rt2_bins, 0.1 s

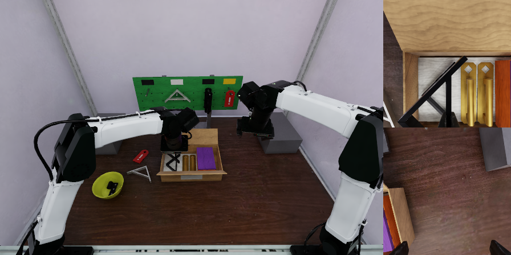R 362 -237 186, 30 -6 -95, -17 -98 1, 84. L 359 65 112, 41 1 -91, 1 -100 -1, 5. Camera -162 2 664, 77 0 -63, 0 -100 0

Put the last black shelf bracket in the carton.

0 128 128 128 128 128 128 30 128 128 128 128 128 128 255
